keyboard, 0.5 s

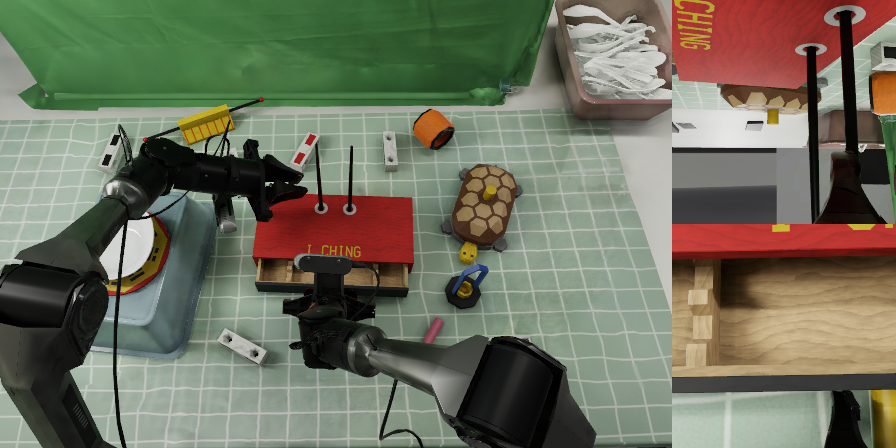R -21 820 271, 3 87 50, 100 0 -5, 38. L -78 708 428, 80 57 18, -23 1 97, 23. Camera 848, -1 89 45, 100 2 0

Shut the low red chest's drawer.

R> d2 w22
